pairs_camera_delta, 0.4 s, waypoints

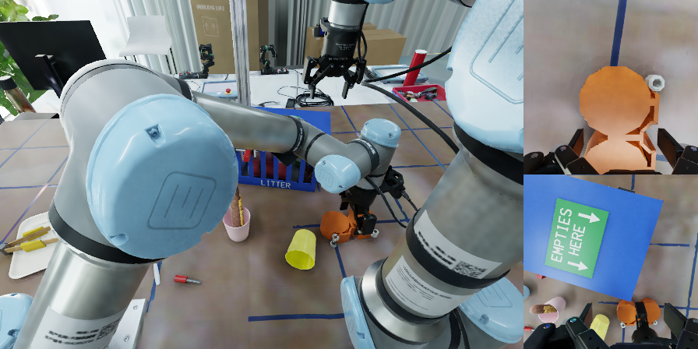R 172 -198 681, -4 75 66, 99 -4 10, 84. L 254 136 749, 2 73 68, 19 67 -72, 84. Camera 651, -2 -73 -68

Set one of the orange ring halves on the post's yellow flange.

L: position x=+0 y=+9 z=+9 rotation rx=+0.0 ry=-0.1 rz=+0.0
